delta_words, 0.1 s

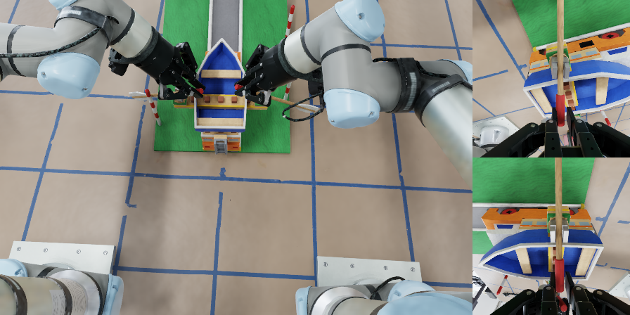R 19 658 443, -57 81 13, -1 15 -99, 17. L -76 657 437, 55 83 -4, 28 -14 95, 18. Camera 900, 1 92 39, 100 -1 0

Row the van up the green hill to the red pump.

R right 1 up 2 away 12 open 1 L right 1 up 2 away 17 ccw 7 tipright 1 open 1
